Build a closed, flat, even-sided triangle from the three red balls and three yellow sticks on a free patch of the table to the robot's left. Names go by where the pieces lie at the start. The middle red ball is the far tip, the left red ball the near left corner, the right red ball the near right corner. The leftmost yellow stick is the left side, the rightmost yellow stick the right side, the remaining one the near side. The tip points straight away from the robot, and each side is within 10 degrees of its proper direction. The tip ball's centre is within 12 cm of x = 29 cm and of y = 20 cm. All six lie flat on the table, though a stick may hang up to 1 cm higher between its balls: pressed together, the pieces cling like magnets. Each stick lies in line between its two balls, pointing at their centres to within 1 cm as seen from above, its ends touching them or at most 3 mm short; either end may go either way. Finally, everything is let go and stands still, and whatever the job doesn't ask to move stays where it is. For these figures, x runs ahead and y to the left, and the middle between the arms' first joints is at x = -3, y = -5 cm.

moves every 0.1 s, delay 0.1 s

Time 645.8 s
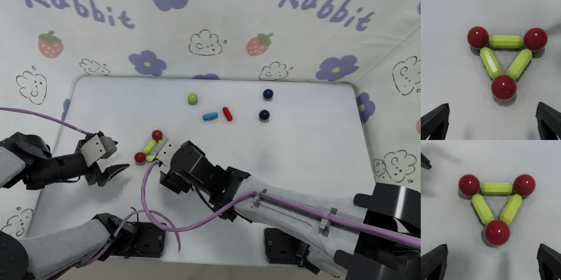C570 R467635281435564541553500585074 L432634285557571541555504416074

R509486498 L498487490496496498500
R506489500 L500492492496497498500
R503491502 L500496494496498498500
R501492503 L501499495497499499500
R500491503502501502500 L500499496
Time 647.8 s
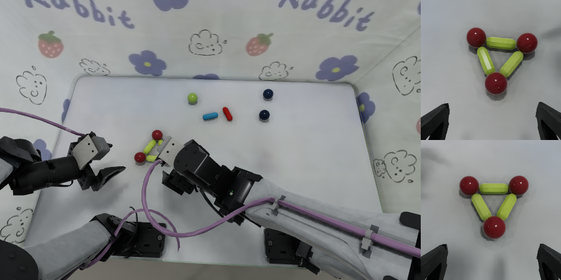C570 R470630280435564541553500584074 L431630283557571541559500419074

hold
hold
hold
hold
hold
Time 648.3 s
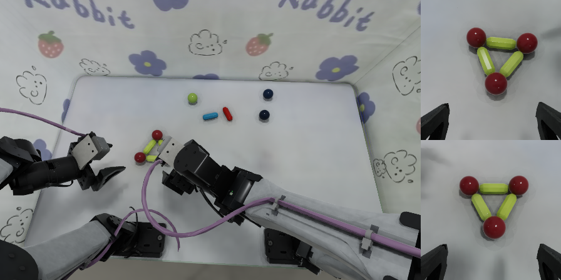C570 R470630280435564541553500584074 L431630283557571541559500419074

hold
hold
hold
hold
hold
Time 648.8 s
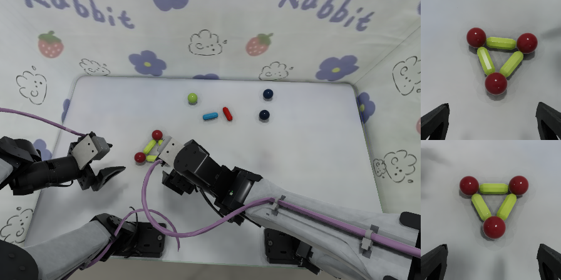C570 R470630280435564541553500584074 L431630283557571541559500419074

done
